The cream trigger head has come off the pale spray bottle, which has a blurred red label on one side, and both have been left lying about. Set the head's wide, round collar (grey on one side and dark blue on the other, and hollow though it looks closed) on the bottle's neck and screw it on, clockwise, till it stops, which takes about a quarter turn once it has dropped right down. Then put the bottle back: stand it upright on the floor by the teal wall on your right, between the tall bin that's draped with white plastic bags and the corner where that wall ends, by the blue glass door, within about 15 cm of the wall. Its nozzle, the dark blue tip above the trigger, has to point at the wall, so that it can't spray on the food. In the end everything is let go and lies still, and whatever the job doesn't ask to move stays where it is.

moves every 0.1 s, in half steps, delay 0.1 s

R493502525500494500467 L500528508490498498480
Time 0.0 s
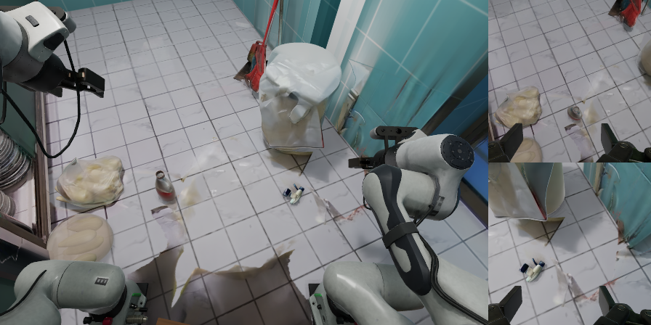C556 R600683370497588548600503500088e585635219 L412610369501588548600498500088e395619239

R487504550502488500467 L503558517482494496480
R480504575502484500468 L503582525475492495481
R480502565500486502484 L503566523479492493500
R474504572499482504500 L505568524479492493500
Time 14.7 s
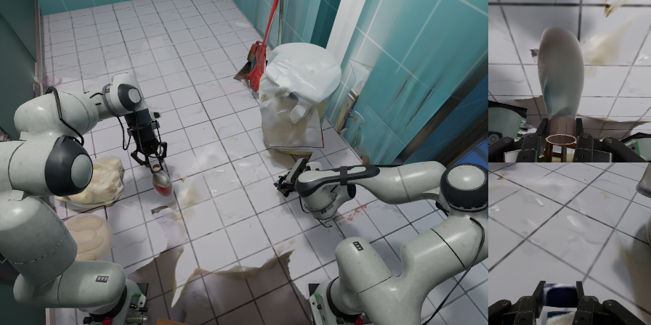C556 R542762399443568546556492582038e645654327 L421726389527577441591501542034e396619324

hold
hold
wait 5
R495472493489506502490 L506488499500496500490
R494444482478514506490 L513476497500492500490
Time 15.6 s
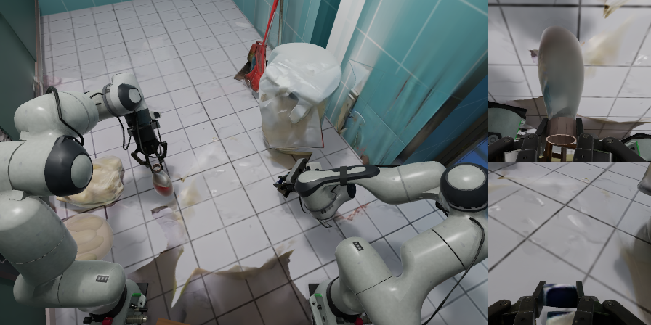C556 R541763398442568545556493582038e645653326 L422726389527577442591500542034e396619324

R494434480477516503490 L513472497500492500490
R500418471473520502490 L524466491500488502490
R507416459465524501490 L534464485500486502490
R513440456472518498490 L530470482498488502490
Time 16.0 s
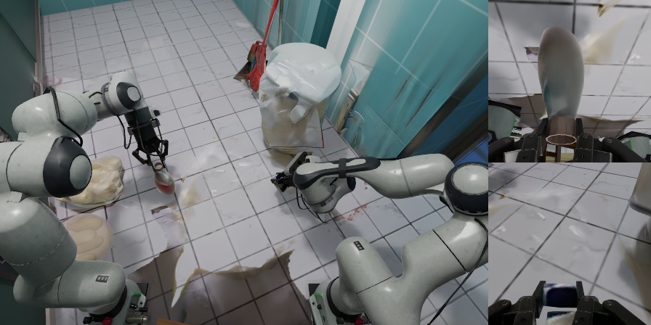C556 R537753398441569542563507577038e640642322 L424724390530577443589499546034e396618323

R519446451470520496490 L536476477498488502490
R519452449464524496490 L542480474498488502490
R513448450459528500490 L551484472500486502490
R514446452457530499490 L555488473499486504490
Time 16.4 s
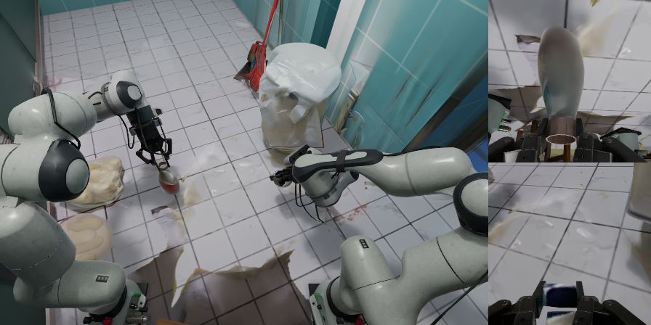C556 R535741393442574536570522568038e627624309 L430720388534576444586499551034e397617320

R518460455454532496490 L559490472501486504490
R519472457452534496490 L559492472501488504490
R518476463453534498490 L559494472501488504490
R514468472456532503490 L559496472501488504490
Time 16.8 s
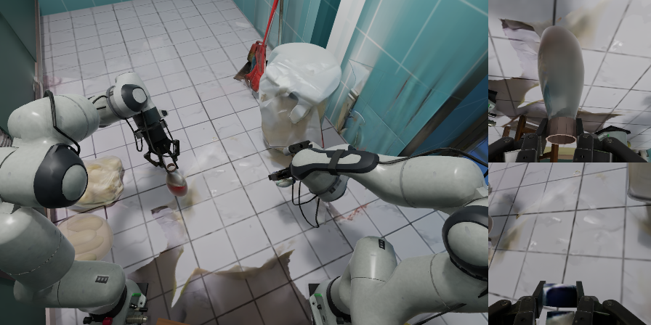C556 R533733387446581525579537550038e610611290 L439719385537576446583499556034e398615317

R506458481460532508490 L559498474501488504490
R503450486461532510490 L557498473499488504490
R499450487463532511490 L557500473500488502490
R497452487463530511490 L557500473500490502490
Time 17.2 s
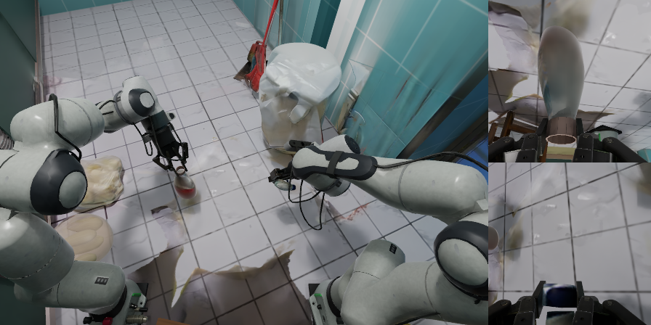C556 R533730382448584514584548525038e605609284 L448720382539576448580500560034e399614314

R497456487463530511490 L558502476502490502490
R496458489463530509490 L558502476501490504490
R498462489461530508490 L559502474501490504490
R500466492461530508490 L559502474502490502490
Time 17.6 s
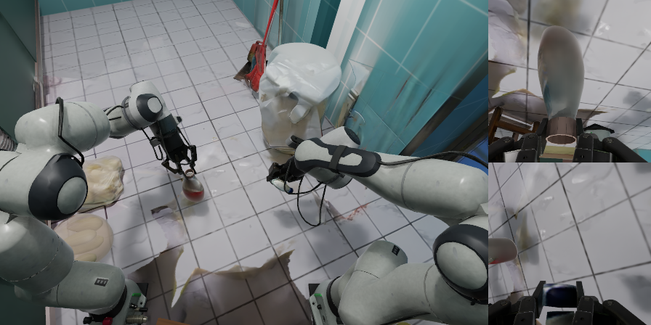C556 R530726379445583504584555500038e604609282 L456721380542576450577500564034e401613312

R501474494461530508490 L559502474502488502490
R500480498461532508490e479496504 L556502475502488502490
R500486500461532508490e471494510 L556504475502488502490
R497490503459532510490 L556504475502490502490
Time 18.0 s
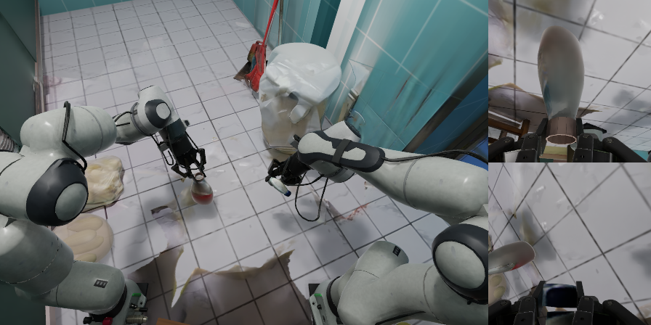C556 R529724375442581494580555475038e604609282 L465722377544576452574500567034e402613310

R494492507459532510490 L556506475500490502490
R492494509459534510490 L556506475500490502490
R494496511459534510490 L556508475500490502490
R496496511459534510490 L558508476502490502490
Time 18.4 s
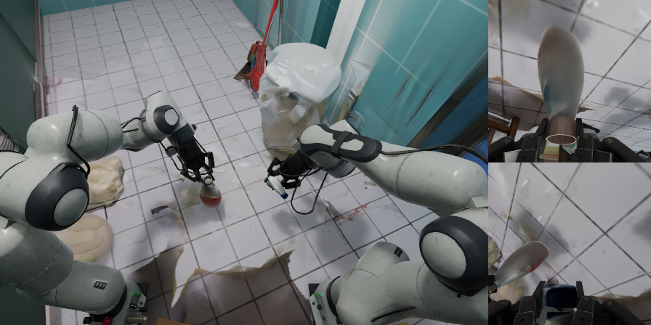C556 R527724373437577486572549451038e600608285 L474724374546576454571500571034e404612309

R498496512459534512490 L558510476502488502490
R499494514459534512490 L558510476502488502490
R501494515461534512490 L556512475500488502490
R501494516461534512490 L556512477500490502490
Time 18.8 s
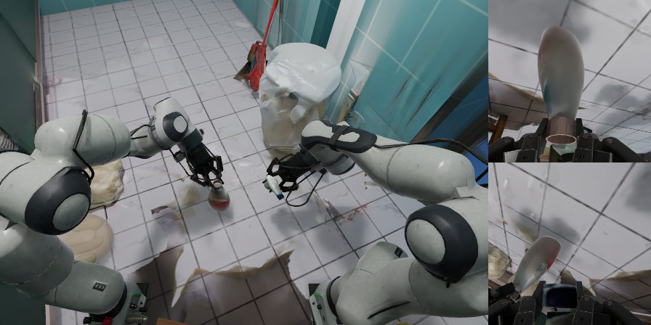C556 R525725371432570479560538430038e596608290 L482726371548576457567500574034e406612309

R501494516461534512490 L556514479500490502490
R501494516459534512490 L558516480500488502490
R502494519463532512490 L555520481500488502490
R504492521467530511490 L550520484500490502490
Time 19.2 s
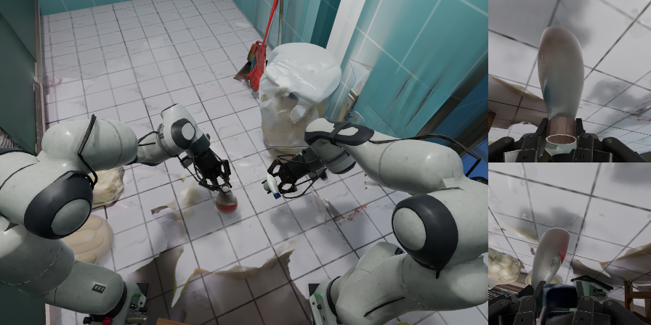C556 R524726370426562476547522414038e592608294 L490728369550576460563500578034e407612308

R506492522474526509490 L544520487500492502490
R506488522482520506490 L530514492498494502490
R506486522486516507490 L528514494
R506482522488516508490 L526512495498496500490
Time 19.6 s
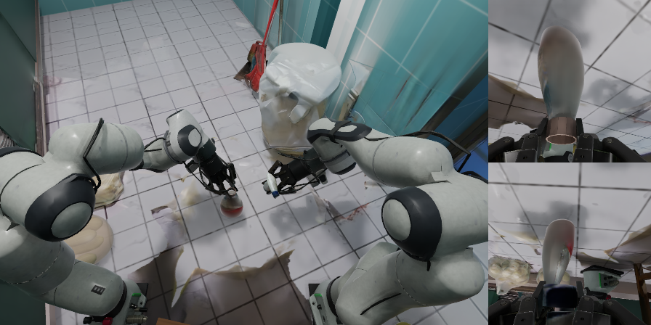C556 R524727370422558475537510408038e590609297 L495731366551577461560500580034e409613308

R506482522488516510490 L528512496
R508484522490516508490 L528514494500496500490
R508486520490516508490 L528514494
R508486520490516508490 L528514492500496502490
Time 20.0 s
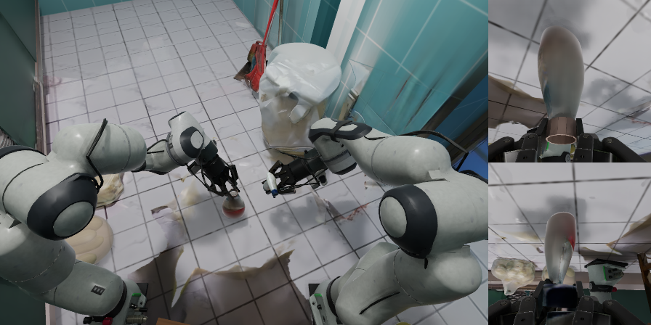C556 R524727371420555475532503405038e589609298 L497732366552576462559500581034e409613309

R506486518492512509490 L524510495
R506486518496510507490 L519506496
R508486518501508506490 L515504497
R508486520501506504490 L513502499
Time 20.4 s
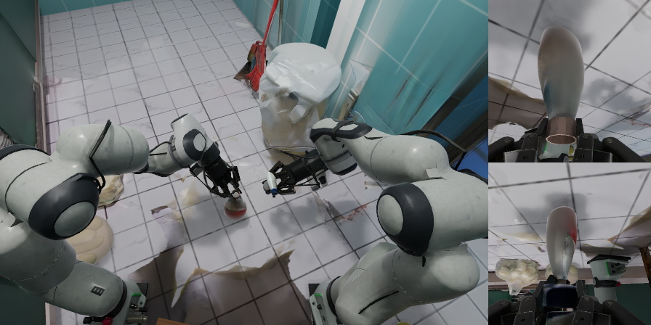C556 R524727371419553475528499404038e588609298 L498733366552577463558500581034e410613309

R506484520503506505490 L513502499
R506484520503506505490 L511502498
R506486518503504505490 L508502500
R504490509 L503500503
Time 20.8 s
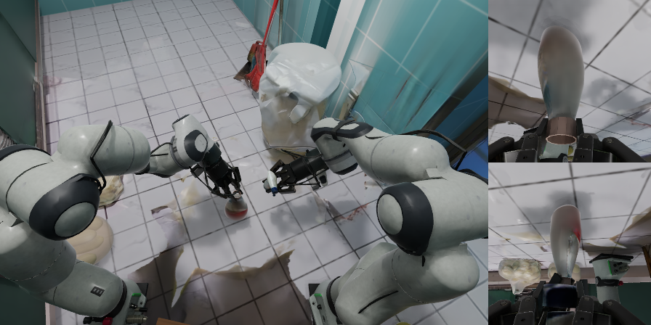C556 R524726372418552477527499404038e588609298 L500734365552577463558500581034e410613309

R501494504 L501500504
L501498506
L501498504
L503496503
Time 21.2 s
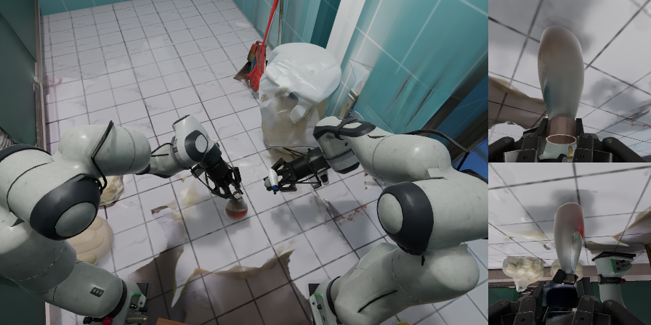C556 R525725373417551478525500403038e589609298 L500734365552577463558500582034e411613309

L504498501
hold
hold
hold
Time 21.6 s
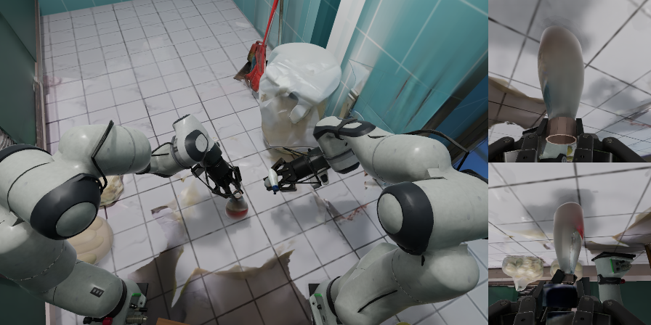C556 R525725373417551478526501403038e589609298 L500734365552577463558500582034e411614310

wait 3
L498508500
L498520500498502498490
L500528500
L500532502
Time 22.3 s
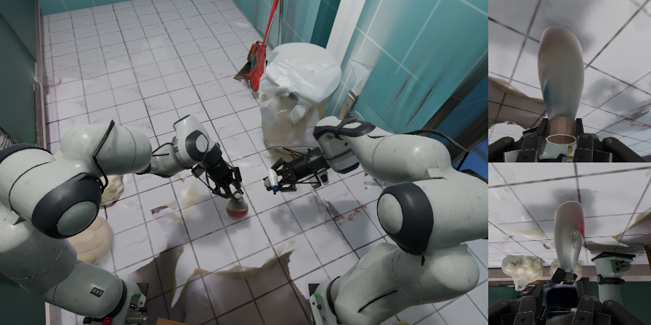C556 R525725373417551478526501403038e589609298 L500735365552577462558501582034e411614310

L499528506
L500522508
L500512508
L501506506505500497490
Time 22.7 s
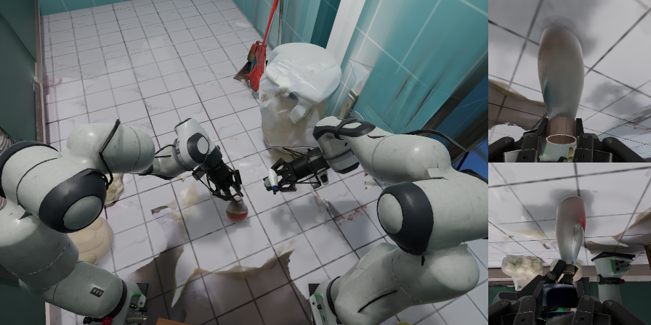C556 R524725373417551478526501404038e589609298 L500739365552576461558502582034e412615313

L499502506505500497529
L499502504505502497529
L497502503505502497529
L496504501505502497519
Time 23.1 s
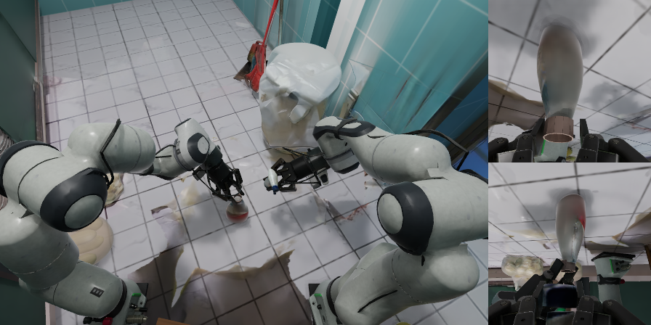C556 R524725373417551478526501404038e589609298 L501738365553576461557502582050e412615313

L494506499504502499506
L492508498
L491508496
L491508496
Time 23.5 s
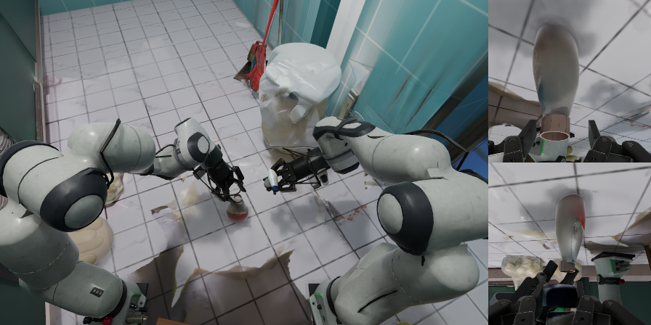C556 R524725373417551478526501404038e589609298 L501738366553576462558500581062e412615313

L493506494
L495504497
L497500497
hold
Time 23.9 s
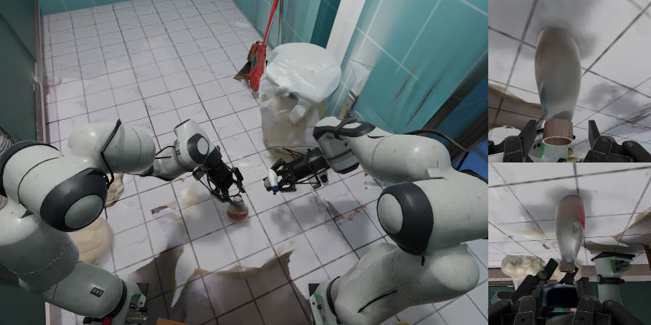C556 R524725373417551478526501404038e589609298 L500739366553576462558500581062e412615314

R477502495 L474496517500500500526
R452506488 L450496534500500500526
R430510481 L428496550500500500524
R446510482 L437496538498502500510
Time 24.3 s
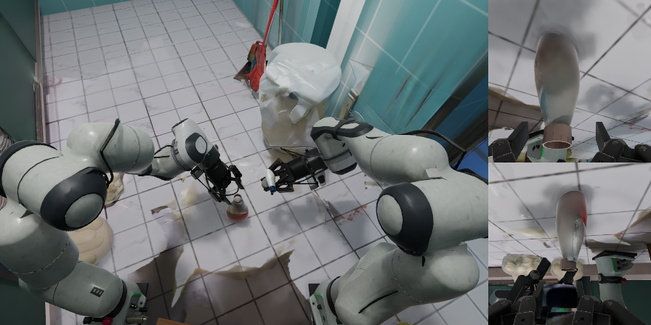C556 R521725372416550478526501403038e588609298 L498740368554576464557499582083e411615314

R441510481 L450494524491504492500
R436508482 L466492513485506485500
R436508484 L478494510481506482500
R430512481 L485496515480502477500
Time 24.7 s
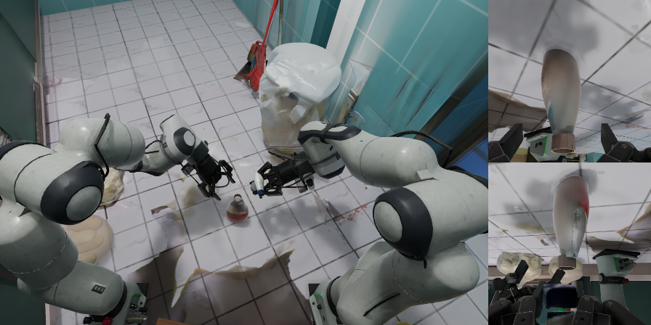C556 R510726369416550478526502404038e586609298 L489739372557572461557499582088e409616316

R434512484 L492500521481502475500
R441514488 L497500522480502477500
R453514490 L499502522482502480500
R468512495 L504500519485502485500
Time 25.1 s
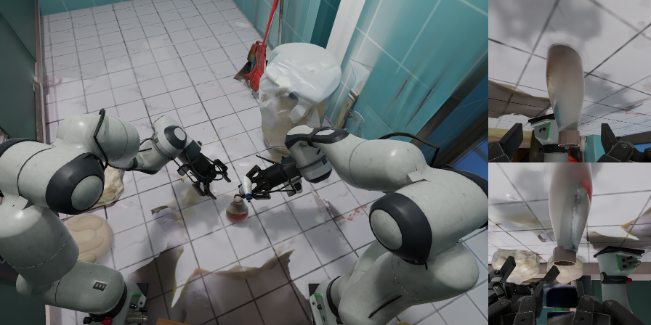C556 R500727366416550478527502404038e583609298 L486739373564563456557499582088e407617320

R483510503 L499498522482502480500
R492506507 L495496522481502475500
R498506510 L491496525479502473500
R498504510 L493502523484500480500
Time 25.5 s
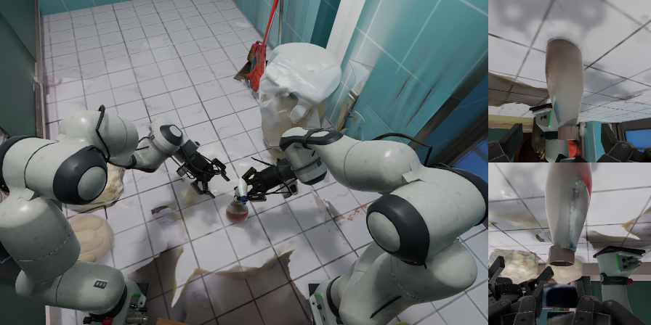C556 R497728365417550478527502404038e582609298 L485738374569554452558499582088e405620325

R498504510 L495502523484500480500
R498504510 L497500522484502480500
R498504510 L495496522482502478500
R496504507 L493498523482502478500
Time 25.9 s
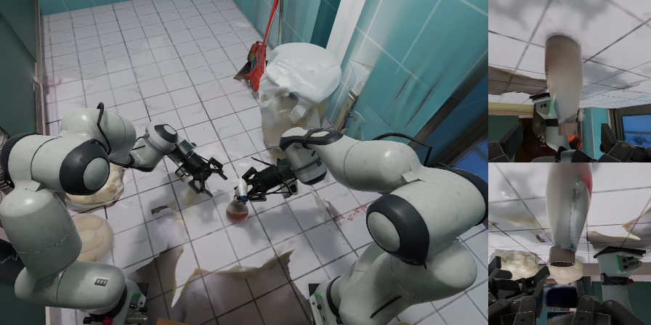C556 R497728365417551478526502404038e582609298 L483738375574545449557499582088e403624330

R496502507 L493500521485502483500
R497500505 L498502518488502487500
R497500503 L501500513491502492500
L504498511495502495500
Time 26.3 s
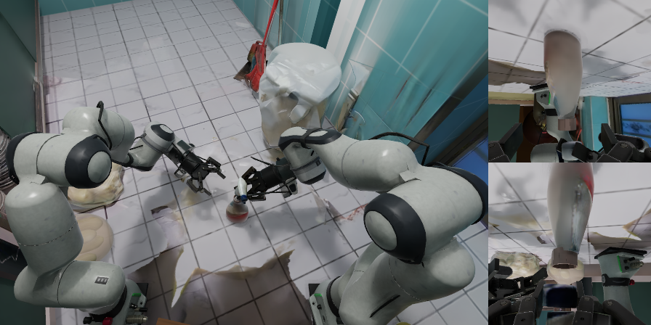C556 R497729366417551478526501403038e581609299 L482738377577537447557499582088e401627335

L504496509495502497500
L504496509
L503500507
L501504506
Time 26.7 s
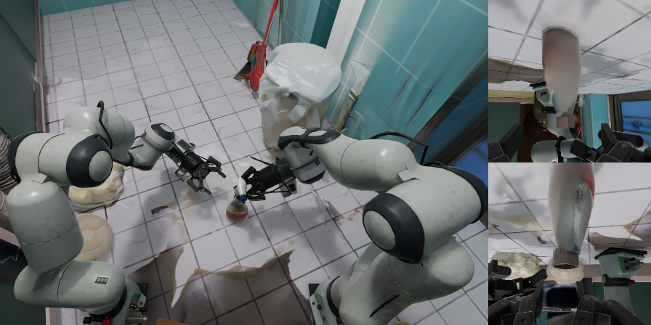C556 R497729366417551478526501403038e581609299 L482738378577535446558499582088e401628336

L499504504
hold
hold
L497498497
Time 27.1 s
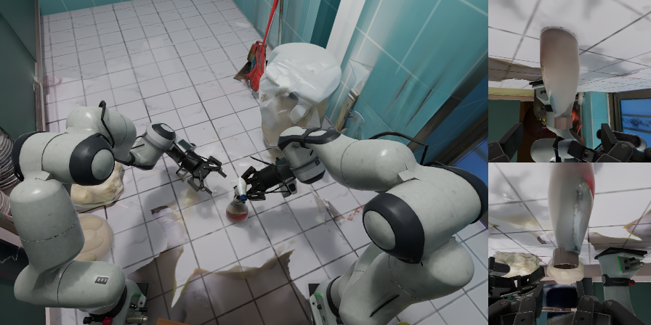C556 R497729366417551478526501403038e581609299 L483738378577533446558500582088e401630338

L497498497
L497498495
L497498495
L497498495
L497498495
R499502496 L497498495
R495506493 L497498495
R492510490 L497498495
R491514486 L497500495
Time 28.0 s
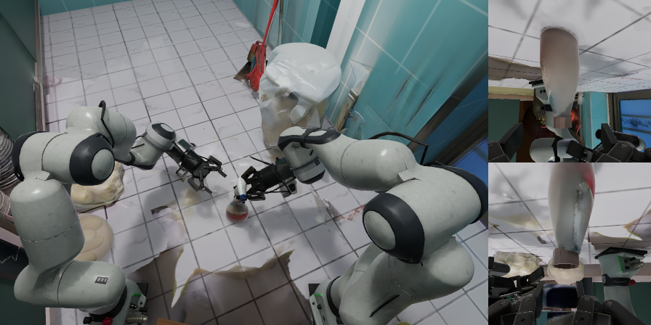C556 R496729366417551478526501403038e580609299 L483738379577533446557501582088e401630338

R495514487 L497500495
R498514489 L497502495
R500510492 L497502493
R501508494 L497504493
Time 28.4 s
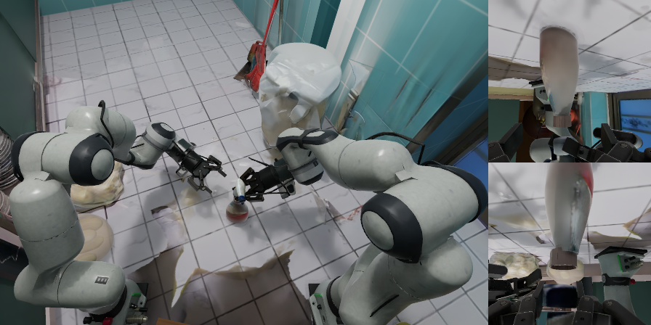C556 R495729365417551478526500403038e580610299 L483738379577534446557500582088e401629337

R501508494 L497502495
R501508494 L499502496
R501508494
R501506496
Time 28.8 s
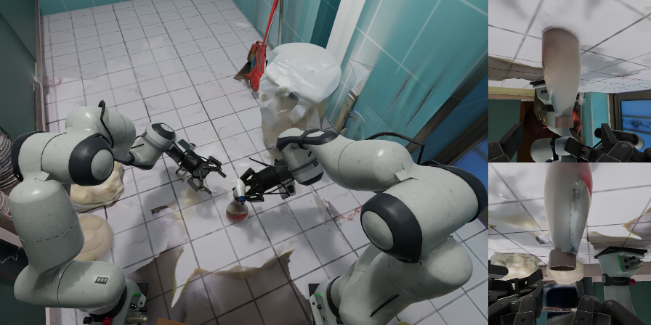C556 R495730365417551478526500403038e580610299 L482738378577534445558501582088e401629337

R500504498
hold
hold
hold
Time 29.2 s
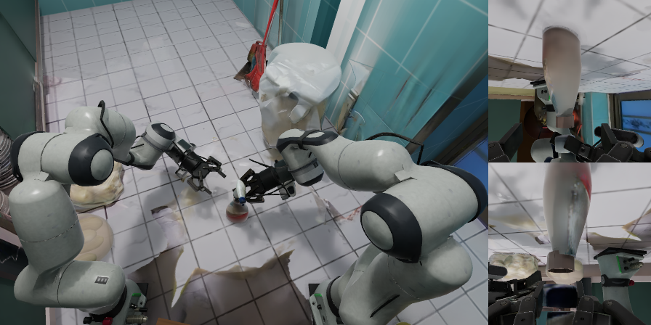C556 R496730364417551478526501403038e580610299 L482738378577534445558501582088e401629337

hold
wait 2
R500504500
R500510500
R500514500
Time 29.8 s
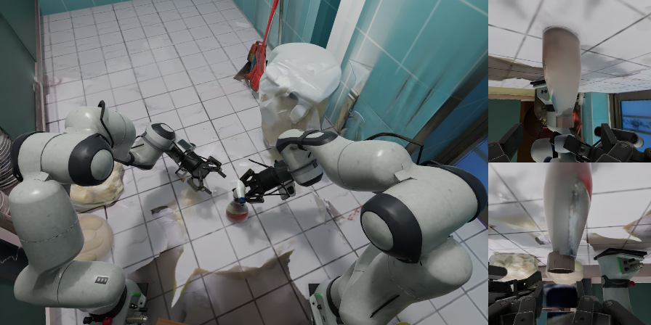C556 R495731364417551478526501403038e579610299 L482738378577534445558501582088e401629337

R500516500
R500516500
R500516500
R500514500
